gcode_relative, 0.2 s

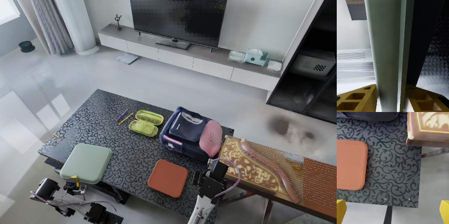R 275 -265 318, 47 3 -88, 3 -100 -2, 94. L 142 520 14, 97 25 -9, -8 -2 -100, 23. Camera -113 -198 1214, 62 22 -75, 33 -94 0

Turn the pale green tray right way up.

T2 G91 G1 X-0.1 Y0.1 Z-0.5 A0.0 B0.0 C0.0 S0.0
